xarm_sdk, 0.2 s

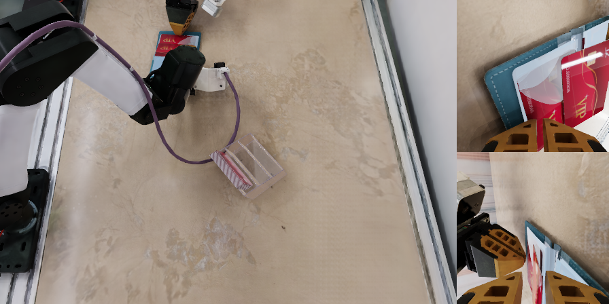R 316 61 37, 15 90 -41, -4 -40 -91, 14. L 285 155 22, -19 -63 -75, -22 -72 66, 0. Camera 382 -537 753, 2 44 -90, 100 -3 1
right.set_servo_cartesian([315.5, 60.7, 36.6, -113.9, -1.5, -8.9])
right.set_gripper_position(129)
left.set_servo_cartesian([285.5, 155.2, 22.2, 139.0, -0.1, -16.6])
left.set_gripper_position(0)

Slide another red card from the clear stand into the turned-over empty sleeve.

right.set_servo_cartesian([315.5, 57.6, 37.2, -113.8, -1.7, -8.6])
right.set_gripper_position(141)
left.set_servo_cartesian([277.9, 170.2, -2.4, 144.7, 3.0, -17.2])
